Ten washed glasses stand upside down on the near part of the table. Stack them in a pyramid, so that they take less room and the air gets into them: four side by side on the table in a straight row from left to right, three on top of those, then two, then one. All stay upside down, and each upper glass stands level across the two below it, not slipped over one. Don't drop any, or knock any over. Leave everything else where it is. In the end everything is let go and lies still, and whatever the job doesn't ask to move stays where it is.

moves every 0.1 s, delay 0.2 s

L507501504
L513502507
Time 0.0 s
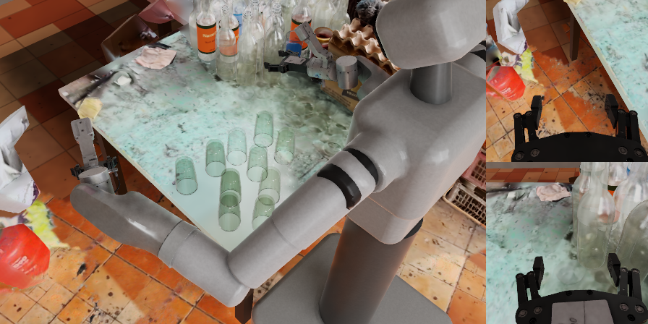C549 R527744566424528559562502579072e633737472 L409740455469558576593501537070e497714365

L524505513
L529506515500502500500
L533507517500505500500
L532506516499506500500
L532507517498506499500
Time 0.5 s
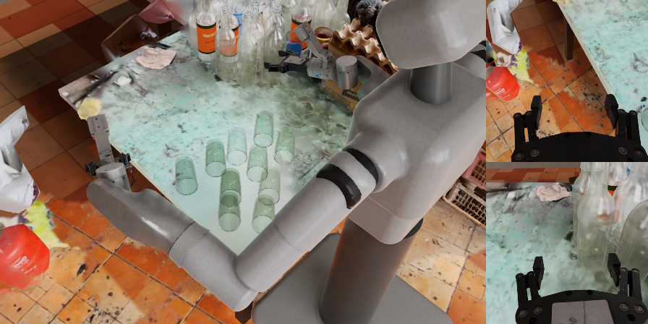C549 R527744566424528559562502579072e633737472 L420741461471558576594502535070e501717364

L532507517498507500500
L532507517498508500500
L533507516498509500500
L532506516498509500500
L532507516498509500500
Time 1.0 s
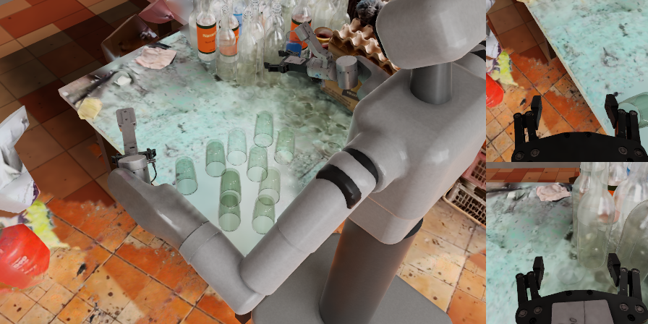C549 R527744566424528559562502579072e633737472 L437745469482561577598502521070e504719364

L532506517498510500500
L533506517498510500500
L531504517498510500500
L531504517498510500500
L531504517498511500500
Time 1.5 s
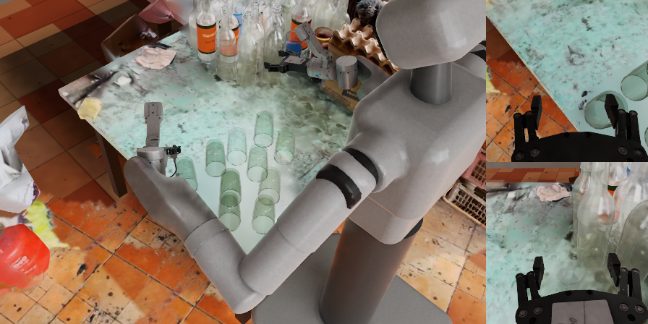C549 R527744566424528559562502579072e633737472 L451748476494564577600502506070e503719365

L532504518498511500500
L531504518498510500500
L531504518498510500500
L531504517498510500500
L531504517498510501500
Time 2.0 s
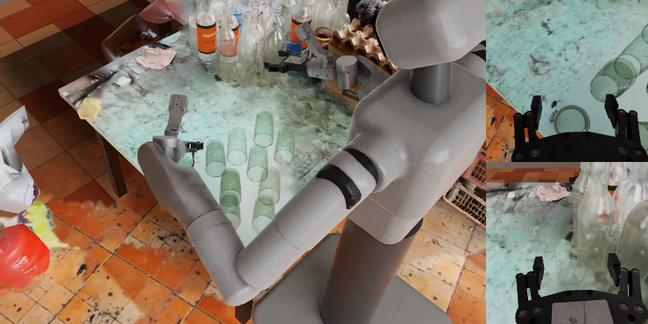C549 R527744566424528559562502579072e633737472 L467751484508567574599501488070e501719368

L532504517498509501500
L532503518499509500500
L532503518499509500500
L530504517499508500500
L519503510499504500500
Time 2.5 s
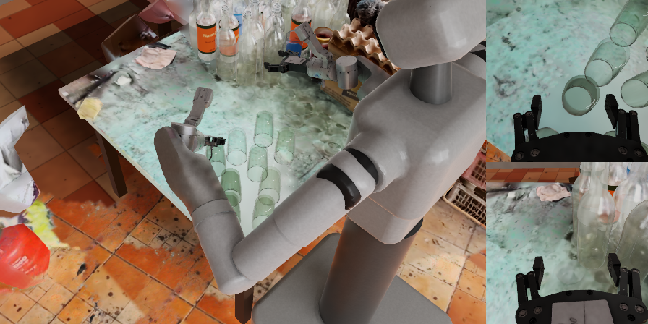C549 R527744566424528559562502579072e633737472 L482753492519569570596501473070e500719374

L516503509499503500500
L516502509499504500500
L519502510500504500500
L509501506
L509501505500501500500
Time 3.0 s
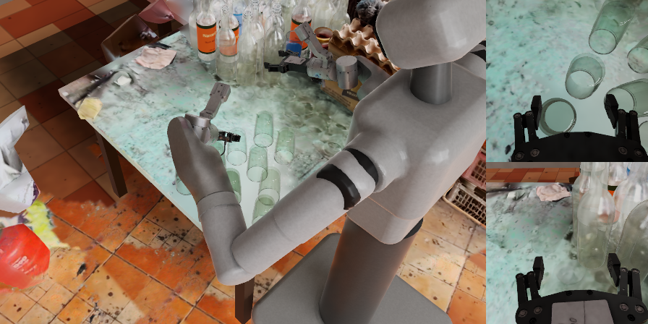C549 R527744566424528559562502579072e633737472 L492755497524570567594500466070e500720378

L509501505499502500500
L510500506
L507500506
L505501504
L506500504500501500494
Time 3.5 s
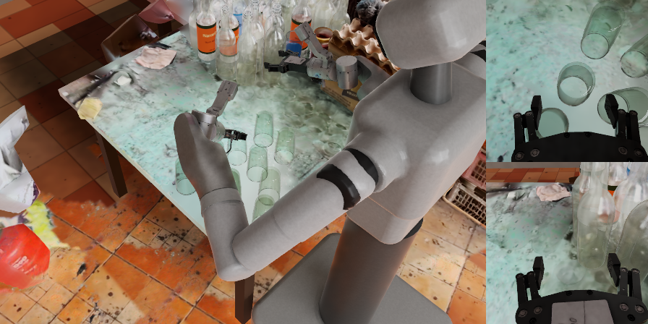C549 R527744566424528559562502579072e633737472 L495756499526571566593500464070e501721380

L506500504500501500494
L507500504
L504500502
L502500501
hold
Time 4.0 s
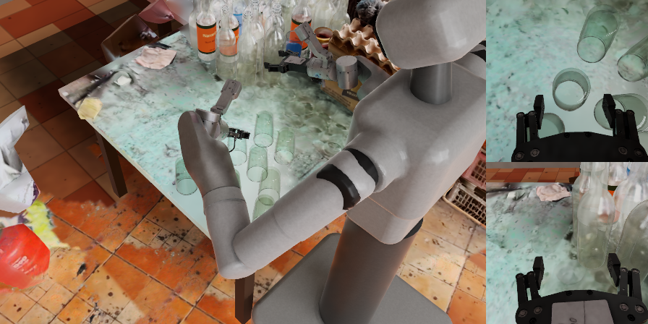C549 R527744566424528559562502579072e633737472 L498756500526571565593499463065e501722382

hold
L503506503
L504512506
L505519508500498500500
L504520508500497500500
L505515505
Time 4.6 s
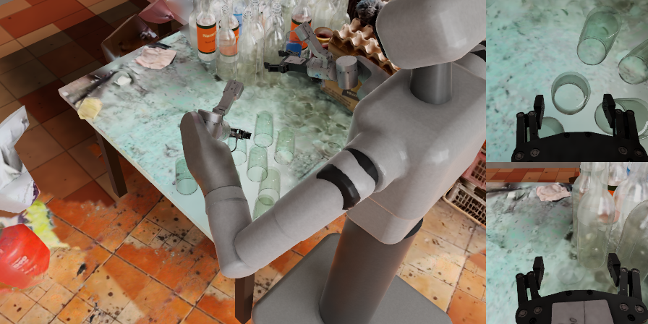C549 R527744566424528559562502579072e633737472 L499760503524571566594501465065e503723383

L503511505500497500500
L501510505500496500500
L503511504499497499500
L501507502
L501506502
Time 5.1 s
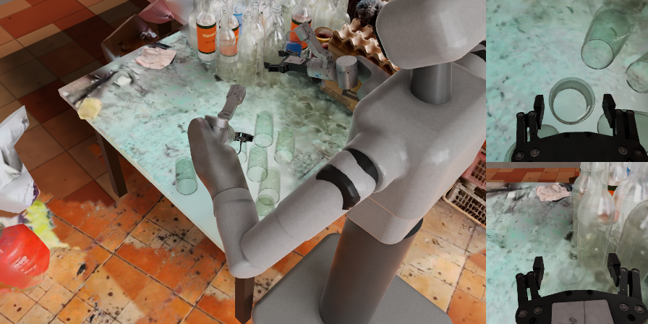C549 R527744566424528559562502579072e633737472 L500766505522571567595500469065e507726385

L501507503500499500500
L501508503500498500500
L502505502
L501505501500499500492
L500505502500500500492
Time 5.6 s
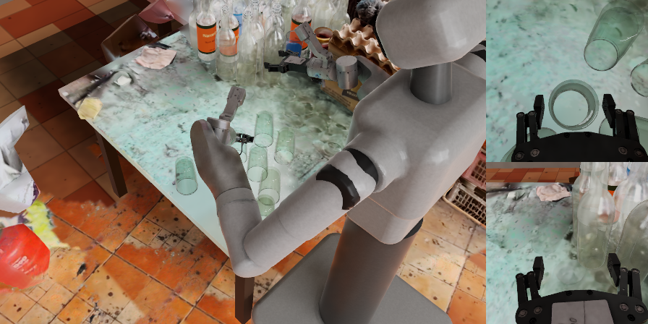C549 R527744566424528559562502579072e633737472 L500768506520571568596500471065e508726386

L501504501500500500484
L501502501500500500484
L500500501500500500484
L500500500500500500484
L500500500500500500492
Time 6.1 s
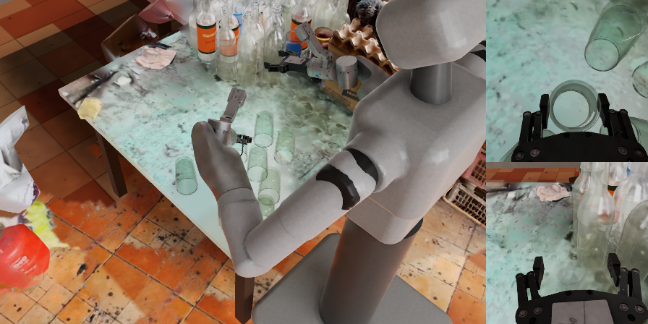C549 R527744566424528559562502579072e633737472 L500769506520571568596500471053e509727386

L500500500500500500492
L502495501500500500492
L503490502
L508489506
L510489510
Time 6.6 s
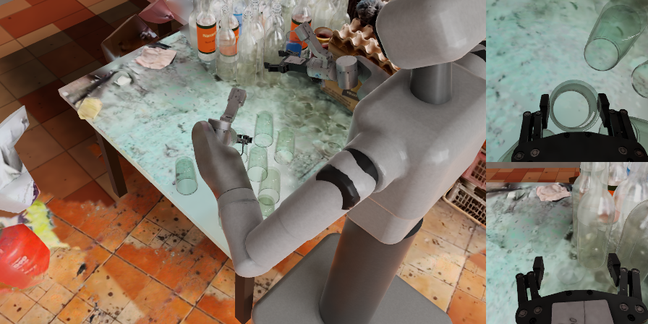C549 R527744566424528559562502579072e633737472 L501768506520571567596500472053e509727386

L511492510
L506494507
L505496506
L505497506501501500490
L507498506
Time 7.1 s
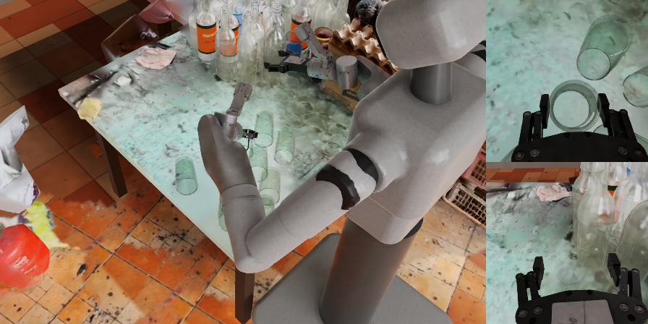C549 R527744566424528559562502579072e633737472 L505766509520571567596500472053e510727389

L505499505
L505499505
L505499505
L503499504
L501499502
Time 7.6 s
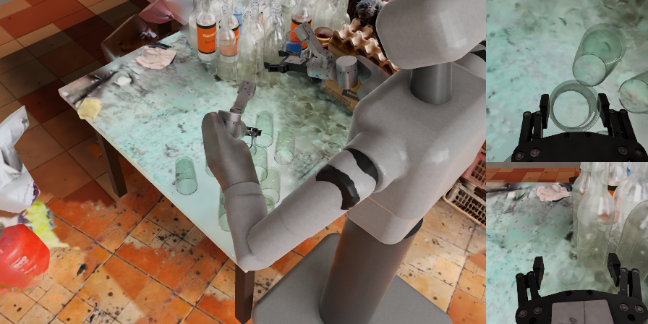C549 R527744566424528559562502579072e633737472 L508766511521571567596500471053e510728390

L499498501
L499498501
L499498501
L499498501
L499498501
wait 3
L500503501
L500505503
L501506502
L501506501
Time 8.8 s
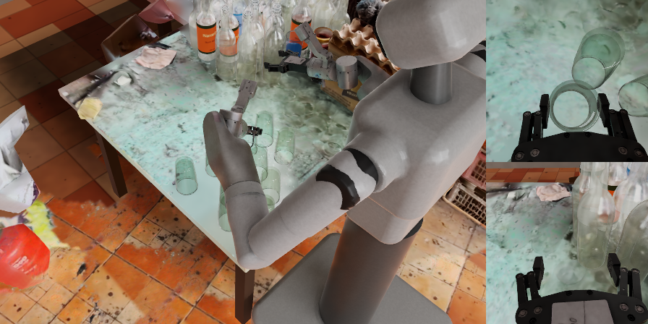C549 R527744566424528559562502579072e633737472 L508767512521570568596500471053e511728391

L501507501
L501507500
L502506500
L502505499499501500518
L502504499499501500518
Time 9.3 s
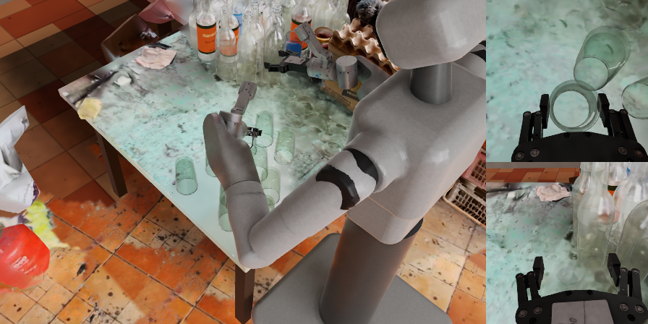C549 R527744566424528559562502579072e633737472 L508768513521570568596500471053e511728391

L501503499499500500514
L500503499
L500503499
L501502499
hold
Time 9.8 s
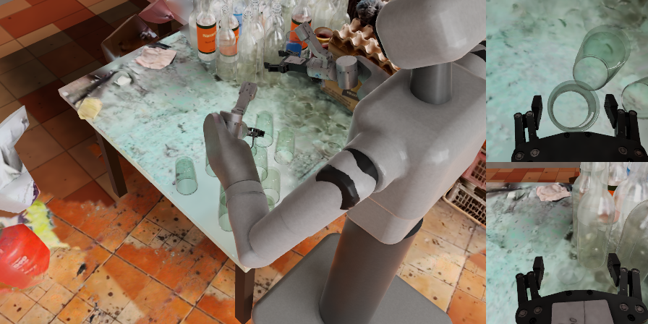C549 R527744566424528559562502579072e633737472 L508769513521571567595500470069e511728392

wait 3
L500494498
L499488497
L494478493
L490471489501499500500
L481475485501497501500
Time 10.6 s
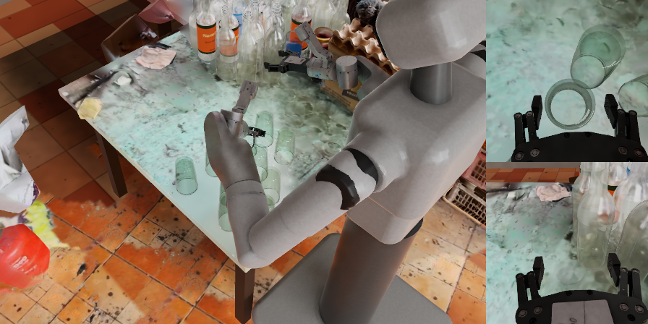C549 R527744566424528559562502579072e633737472 L508766511522572566595499470069e510728390

L477483482501495501500
L475492479500494500500
L475496479500494500500
L473498478500493500500
L475498479500493500500
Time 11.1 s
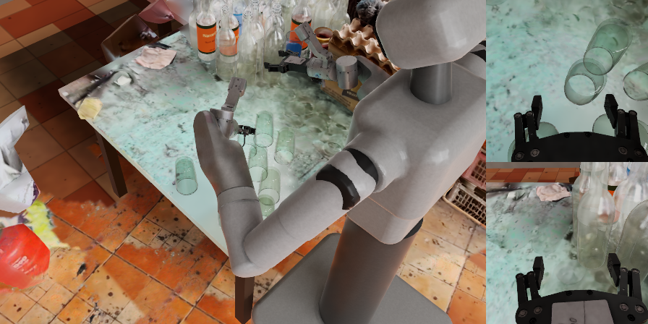C549 R527744566424528559562502579072e633737472 L496758502515571569598500479069e508726383

L484499486500496500500
L487500489500497500500
L488501489500497499500
L487501488
L491500492500498500500
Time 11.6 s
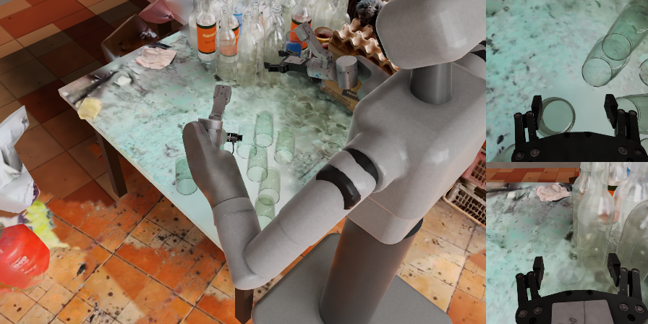C549 R527744566424528559562502579072e633737472 L489758496510571570599500486069e508726377

L493501493
L494502494
L493502494
L493502494500499500500
L495502495
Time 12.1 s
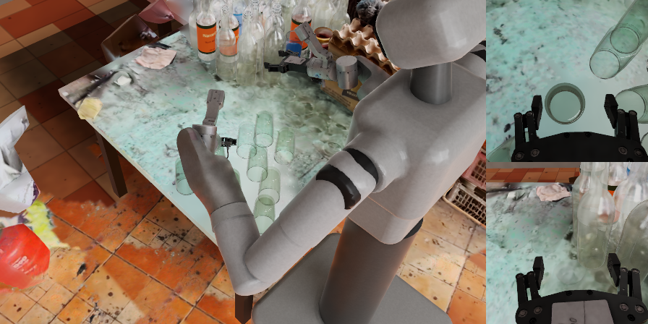C549 R527744566424528559562502579072e633737472 L485758493509571570599500487069e508725374

L496502495
L495503495
L495503496
L497502497
hold
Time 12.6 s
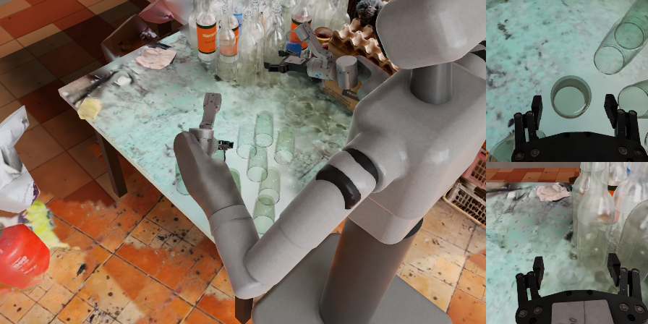C549 R527744566424528559562502579072e633737472 L483760491508571570599500488069e508725373

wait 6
L501507502
L501514505
L502517506
L502515506
L502512506
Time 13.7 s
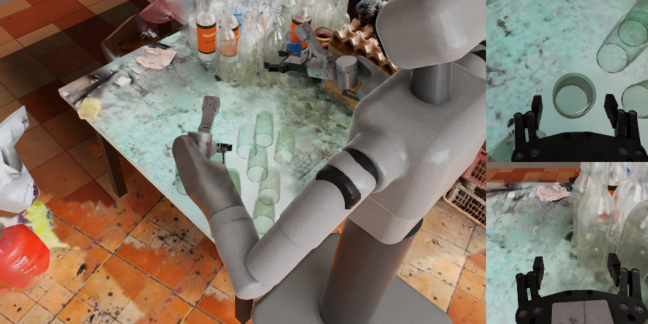C549 R527744566424528559562502579072e633737472 L483764492508571570599500488069e508725373

L502507505
L501505504
L500505504
L500506505
L500504505
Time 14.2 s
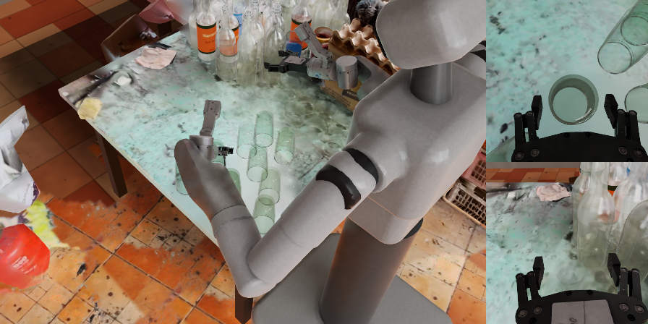C549 R527744566424528559562502579072e633737472 L484768493509571570599500488069e510727375

L500504504500500500492
L500504504501500500492
L500502503501500501484
L500501502500500501484
L501500501500500500484
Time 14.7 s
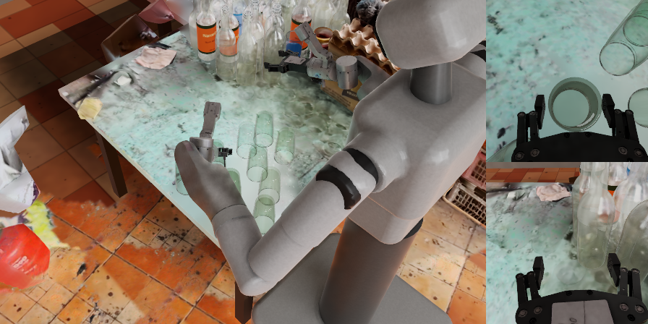C549 R527744566424528559562502579072e633737472 L484770495508571570599500488056e510727376

L501500501500500500484
L501500501500500500492
L501500501500500500492
L501500501500500500492
hold
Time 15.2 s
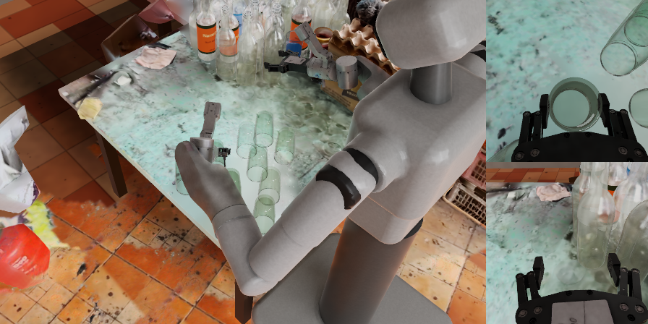C549 R527744566424528559562502579072e633737472 L484770495508571570599500488053e510727376

L502494501
L504489502
L509487505500506500490
L513487508501512501490
L506491506501508501490
L504496504500508501490
